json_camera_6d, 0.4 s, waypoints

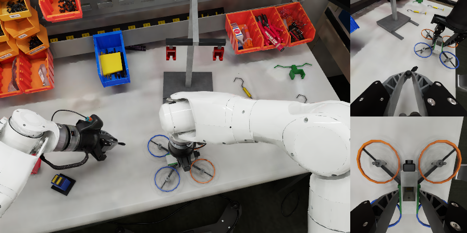R 12 135 922, 0 48 88, 23 85 -46, 39. L -194 79 880, 55 13 83, 57 67 -48, 13. Camera 916, 0 -47 -88
{"right": {"position": [0.012, 0.135, 0.922], "rotation": [0.973, -0.202, 0.115, 0.233, 0.854, -0.465], "gripper": 0.039}, "left": {"position": [-0.194, 0.079, 0.880], "rotation": [0.616, -0.731, -0.293, 0.567, 0.670, -0.480], "gripper": 0.013}}

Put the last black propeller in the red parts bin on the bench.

{"right": {"position": [0.012, 0.135, 0.921], "rotation": [0.973, -0.202, 0.115, 0.233, 0.855, -0.464], "gripper": 0.000}, "left": {"position": [-0.259, 0.081, 0.871], "rotation": [0.544, -0.822, -0.166, 0.710, 0.557, -0.431], "gripper": 0.000}}
